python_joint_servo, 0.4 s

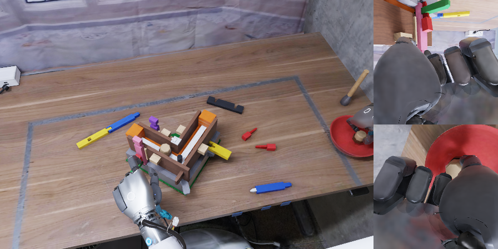R joints -89 -66 23 -93 -54 17 28, 434 -596 49, -5 -42 -90, -100 1 4, 29, tips -31 -139 247, -31 -179 250, -8 -135 151, 11 -139 143, 32 -146 135. L joints 86 16 41 -127 68 54 28, 421 120 158, 77 -18 -61, 54 70 47, 25, tips -21 150 239, -20 182 240, 0 141 147, 18 144 139, 35 150 128. Camera 48 86 883, 55 -12 -83, -21 -98 0
right.servo_j([-1.562, -1.160, 0.408, -1.632, -0.937, 0.292, 0.497])
right.gripper.move(0.029)
right.move_thumb(-0.031, -0.139, 0.247)
right.move_index(-0.031, -0.179, 0.250)
right.move_middle(-0.008, -0.135, 0.151)
right.move_ring(0.011, -0.139, 0.143)
right.move_little(0.032, -0.146, 0.135)
left.servo_j([1.501, 0.283, 0.723, -2.222, 1.184, 0.942, 0.482])
left.gripper.move(0.025)
left.move_thumb(-0.021, 0.150, 0.239)
left.move_index(-0.020, 0.182, 0.240)
left.move_middle(0.000, 0.141, 0.147)
left.move_ring(0.018, 0.144, 0.139)
left.move_little(0.035, 0.150, 0.128)

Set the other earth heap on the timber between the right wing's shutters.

right.servo_j([-1.603, -1.165, 0.508, -1.673, -0.898, 0.322, 0.549])
right.gripper.move(0.000)
right.move_thumb(-0.032, -0.138, 0.247)
left.move_index(-0.020, 0.183, 0.240)
left.move_ring(0.018, 0.145, 0.138)
